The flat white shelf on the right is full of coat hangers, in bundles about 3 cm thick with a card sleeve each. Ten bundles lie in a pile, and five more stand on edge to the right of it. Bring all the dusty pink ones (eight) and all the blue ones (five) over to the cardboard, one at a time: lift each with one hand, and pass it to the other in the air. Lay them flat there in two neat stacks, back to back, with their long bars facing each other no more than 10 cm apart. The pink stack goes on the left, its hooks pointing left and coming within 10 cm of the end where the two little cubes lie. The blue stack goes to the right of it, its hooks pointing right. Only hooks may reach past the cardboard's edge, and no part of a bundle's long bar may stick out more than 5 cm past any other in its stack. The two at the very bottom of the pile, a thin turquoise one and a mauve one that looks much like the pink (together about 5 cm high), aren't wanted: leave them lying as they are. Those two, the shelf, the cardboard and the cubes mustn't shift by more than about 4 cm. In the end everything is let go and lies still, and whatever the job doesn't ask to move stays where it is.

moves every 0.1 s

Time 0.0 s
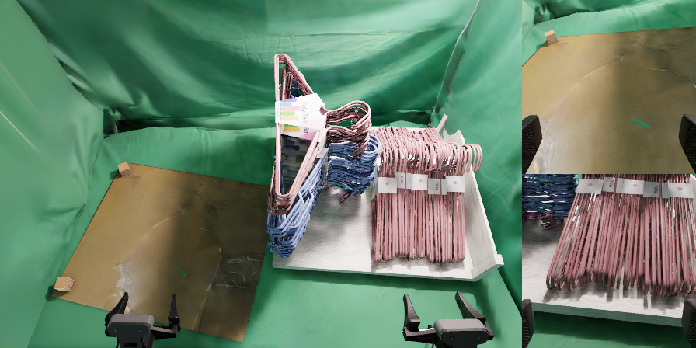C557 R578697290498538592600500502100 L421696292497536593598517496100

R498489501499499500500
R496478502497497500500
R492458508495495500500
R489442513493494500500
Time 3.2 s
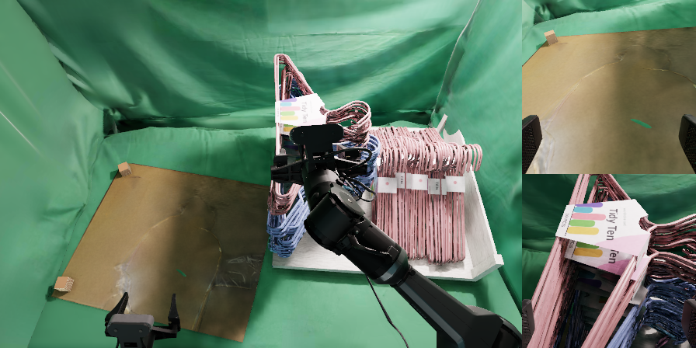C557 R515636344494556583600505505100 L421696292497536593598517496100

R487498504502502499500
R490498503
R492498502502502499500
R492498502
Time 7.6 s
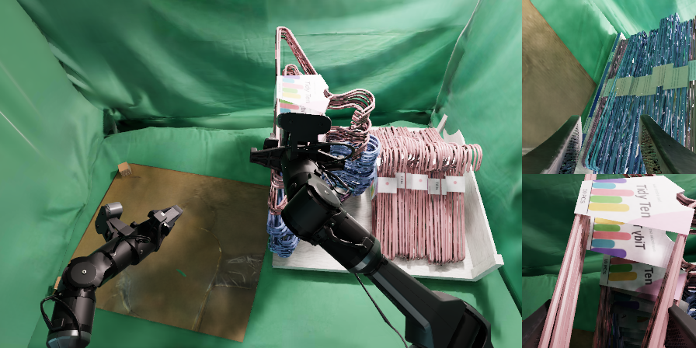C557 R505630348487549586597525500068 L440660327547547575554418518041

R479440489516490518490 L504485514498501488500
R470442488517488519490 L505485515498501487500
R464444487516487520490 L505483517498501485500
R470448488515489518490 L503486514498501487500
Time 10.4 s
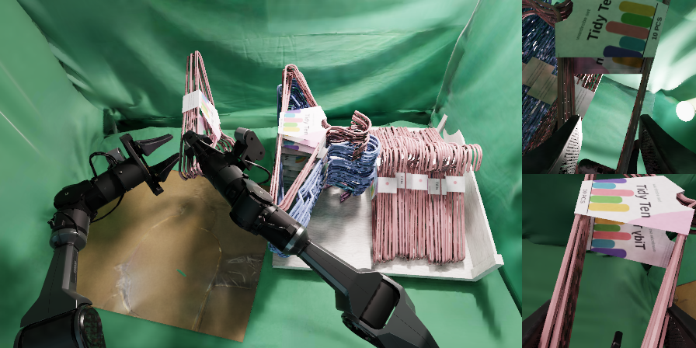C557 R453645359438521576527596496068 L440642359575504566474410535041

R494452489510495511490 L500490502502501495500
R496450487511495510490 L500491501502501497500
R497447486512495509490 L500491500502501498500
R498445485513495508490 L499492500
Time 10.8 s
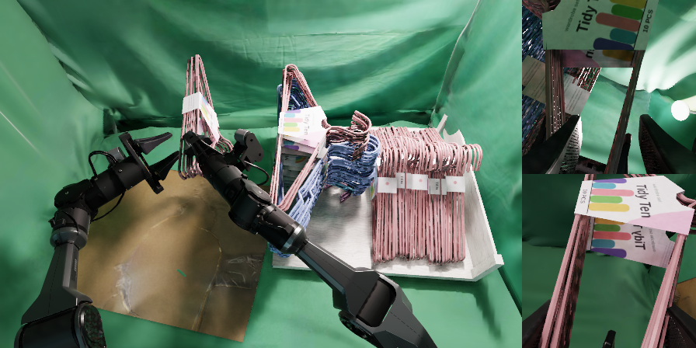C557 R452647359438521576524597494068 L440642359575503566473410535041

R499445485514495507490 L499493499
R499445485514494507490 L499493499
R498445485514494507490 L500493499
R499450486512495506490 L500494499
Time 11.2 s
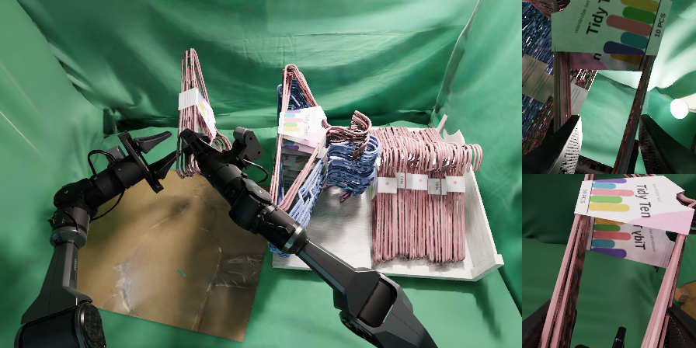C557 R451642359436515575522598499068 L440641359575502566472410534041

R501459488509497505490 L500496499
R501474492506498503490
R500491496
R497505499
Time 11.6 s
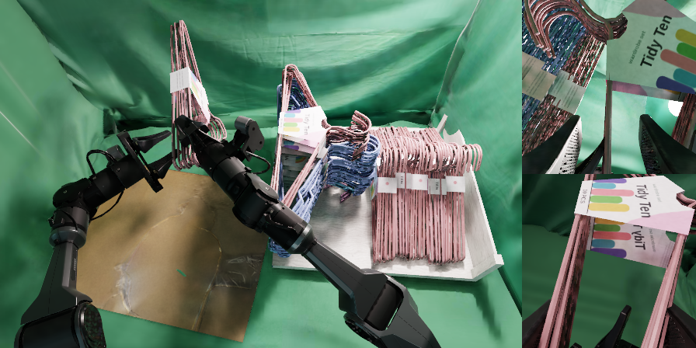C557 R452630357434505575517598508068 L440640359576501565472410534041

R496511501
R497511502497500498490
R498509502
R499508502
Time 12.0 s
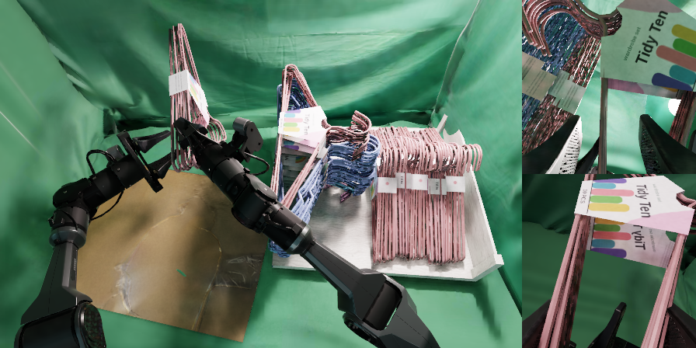C557 R452632357433507574519598507068 L440640359576501565472410534041

R500505502
hold
hold
hold
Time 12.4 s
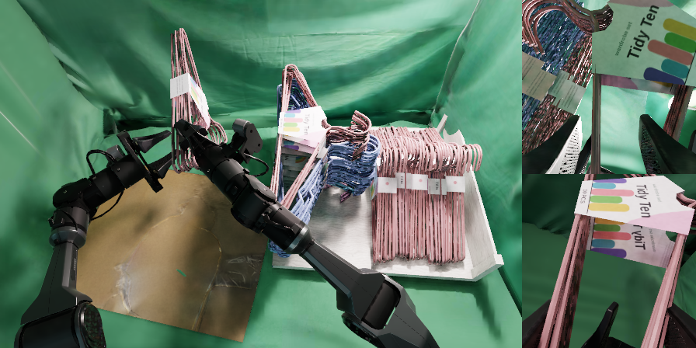C557 R451633357434509574519598506068 L440640359576501565472410534041

R501498500
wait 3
L512500504499501499500
L524500508498502499500
L529501516498502499500
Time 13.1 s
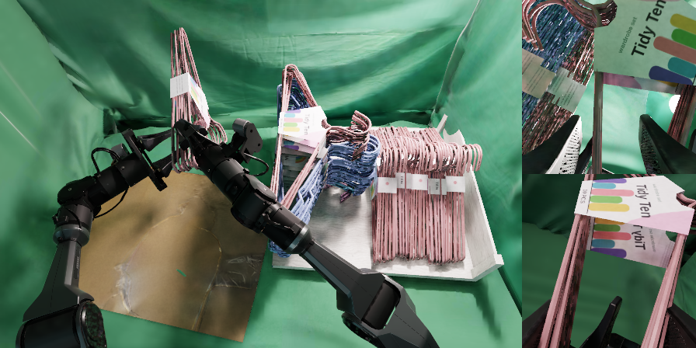C557 R451633357433509574519598506068 L444640360577501564472411535041

L529503521498502500500
L520505521
L513505518
L506504512
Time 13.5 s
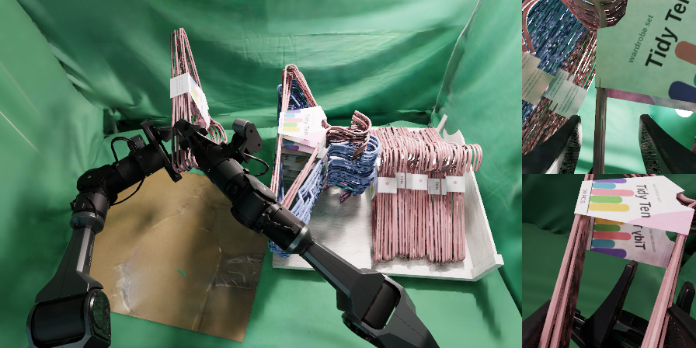C557 R451633357434509574519598506068 L451641366579502562472411537041

L503502507
L502500503
L501500503
L501500503500498500460
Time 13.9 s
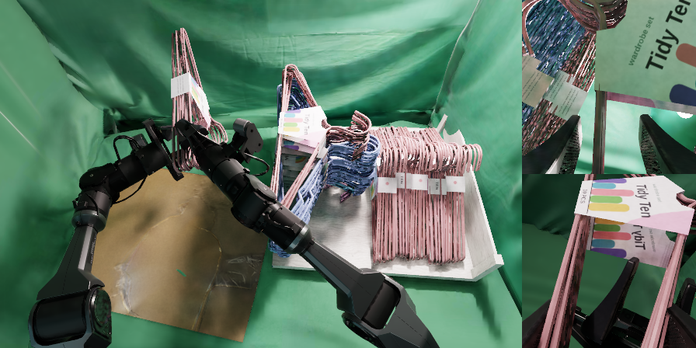C557 R452634357434509574519598505068 L451641367578502562472411537033

L500500502500499500460
L500500501500499500475
R500498499 L501501499500500500486
R500498499 L501501500500500500486
R499498499 L501501500500500500486
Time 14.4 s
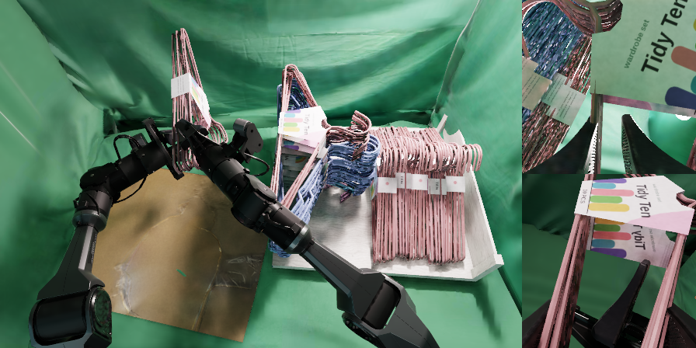C557 R452634357434509574519598505068 L451641367578502563472411537015

R499499499501500501533 L500499499
R500499499501500501533 L500497499
R507502496500500499527 L499489497504500503490
R515514495497501496506 L497481494509500508490
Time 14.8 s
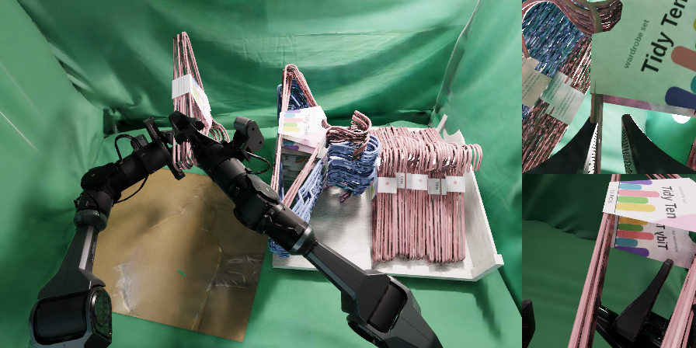C557 R452629356433504574517598510099 L451642367578502563470413540015

R519506494498503494500 L490479490512499516490
R521495494501505493500 L484478486514498522490
R523494495501508488500 L478487482514498526490
R528495495501510484500 L473500481513498528490
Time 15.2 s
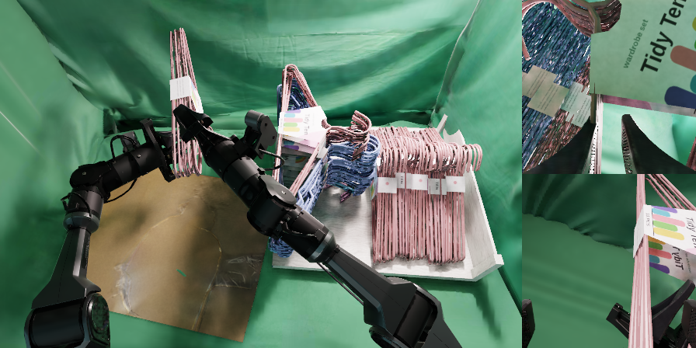C557 R460616349433499575521596520100 L447642365575515564489406534015

R526518500497511479500 L471508482511499526490
R520537505492511478500 L472512481509500524490
R511547509490509481500 L480506484507501518490
R509553510488508481500 L481508483506502517490
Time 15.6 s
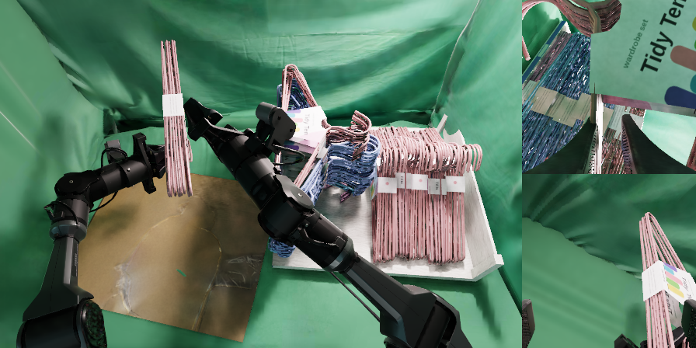C557 R468611347439504579537590524100 L438651361569530566511406531015

R509555509488508481500 L480510482506503518490
R509554509488508482500 L481508483506503517490
R510553508488508482500 L478511483506503518490
R511554508488508481500 L476513483506502518490
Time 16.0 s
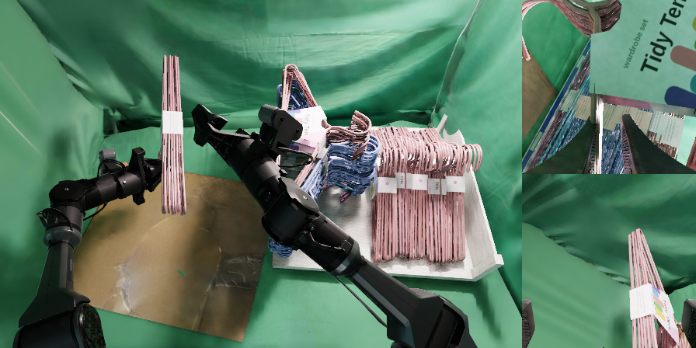C557 R473614346444512582549585521100 L432660357565542563529409531015

R511554508489507481500 L477512483506502517490
R512554508489507480500 L476513483505502518490
R512554507489508480500 L474513484505502519490
R512553507488508481500 L475511486505502518490
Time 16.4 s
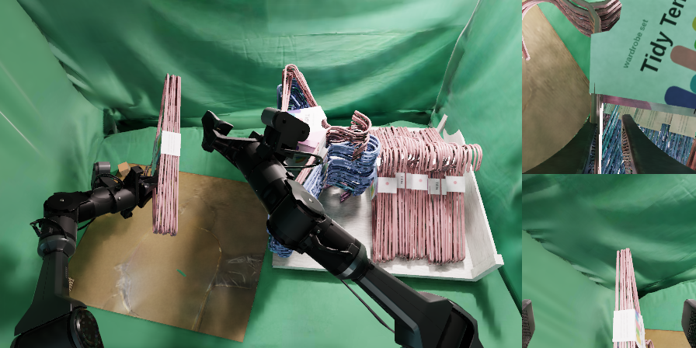C557 R477617346449519584560578519100 L425668352560552561544415530015

R514553507488508481500 L472512487506501518490
R515552507489508479500 L469513487506501519490
R514551507489507480500 L471510489506500517490
R516550506489508480500 L469511489506500518490
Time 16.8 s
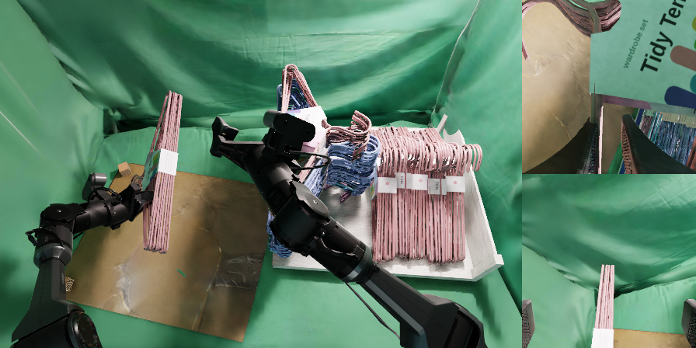C557 R483620345456527586572568516100 L416678347550563560561425527015

R517550506490508480500 L468512489505500519490
R516549505490508481500 L470509490505500518490
R517549505490508480500 L469510489505500519490
R518548505490508479500 L466511489505500519490
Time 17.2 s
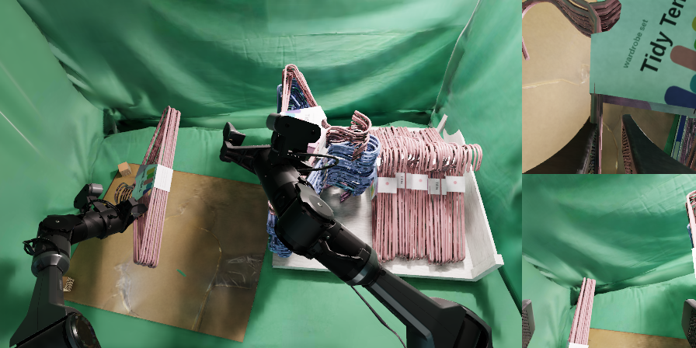C557 R489622345463532587581557513100 L408686343540570559574437525015

R517547505490508480500 L469509491504500518490
R518548505490508480500 L467510490503499518490
R519548505490509479500 L466512489503499519490
R517547504490508481500 L469509490503499518490
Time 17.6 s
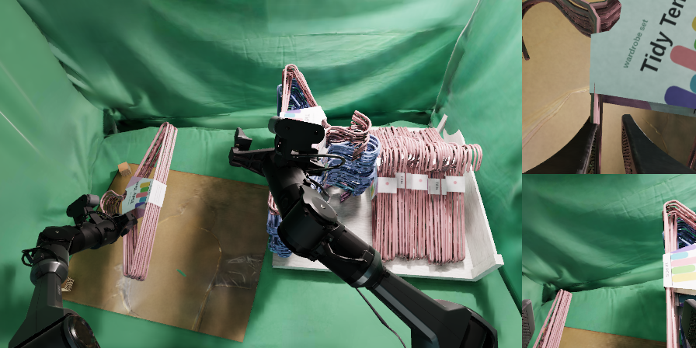C557 R494625345471537588589545510100 L399694339527576559585452523015

R517548504490509480500 L469511489503499519490
R518549504490509479500 L467513488502499520490
R516548504490509481500 L471509490502499517490
R517549504489509481500 L474511490501500518490
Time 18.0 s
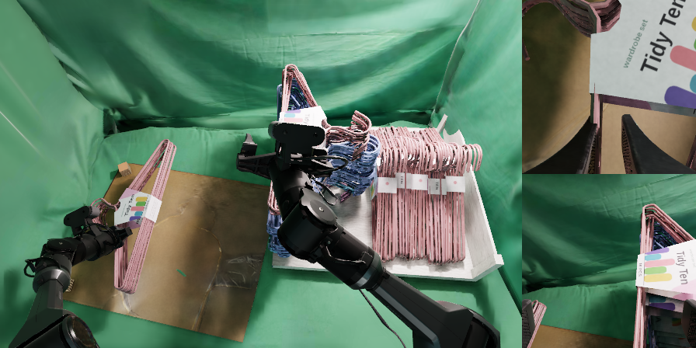C557 R499628345480541589594532507100 L392702334514581557593469521015

R516548504489508481500 L477511491501500517490
R516548504489508481500 L479512491500499517490
R513544503490508485500 L483505495501499512490
R512544503490508486500 L488503497501499510490
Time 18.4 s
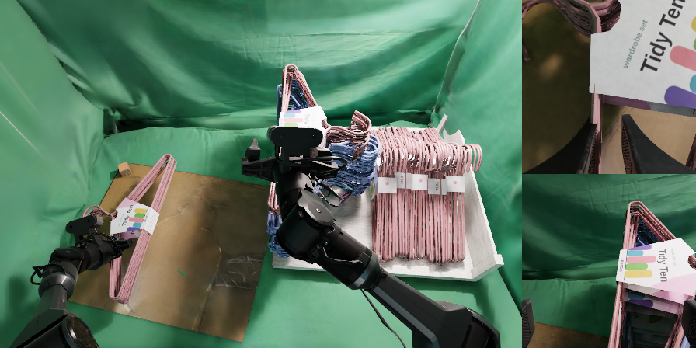C557 R502631345486544588598521505100 L388708331503583556597483520015

R511544504490508487500 L493503498501500509490
R510543503490508487500 L495504498501500508490
R510543503490508488500 L496503499501500508490
R509543503490507488500 L495501500501500507490
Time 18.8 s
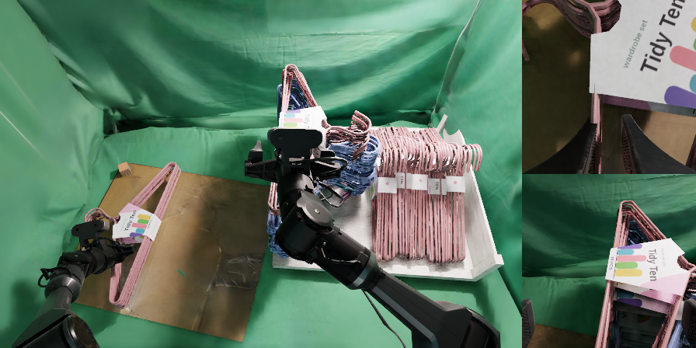C557 R504632345490545588599516503100 L388712329498584554598491517015

R508544503490507489500 L495500501502499506490
R508544503490507489500 L494500501502499506490
R509543504490508489500 L495501501502499505490
R508541503490508490500 L495499502502498504490
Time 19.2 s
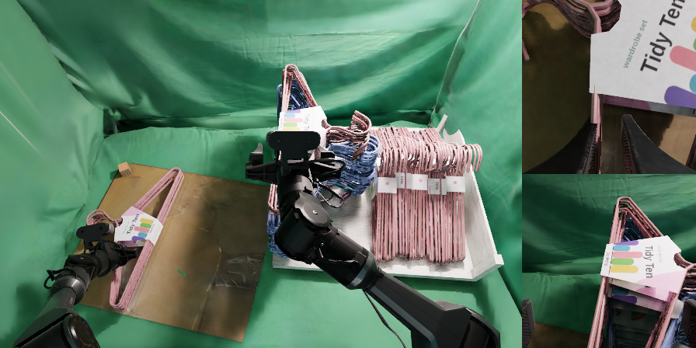C557 R505634345492546588599512502100 L388715328495585553599497515015

R508540503491507491500 L495495503502497503490
R506539503491507492500 L495493503503497502490
R505539503491507492500 L495492503503497501490
R505537503491507493500 L495492503503498501490
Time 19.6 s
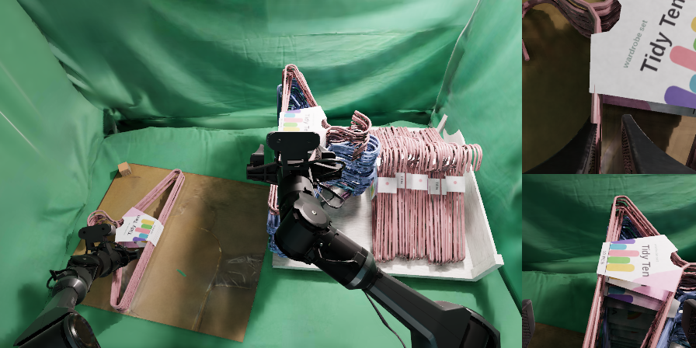C557 R505635345494547588599510502100 L388715328494585553599498515015

R505537503491507493500 L495491503503497501490
R504533502492506494500 L495492503503497501490
R503524501494504496500 L495492503502497501490
R502513500496502498500 L496494502
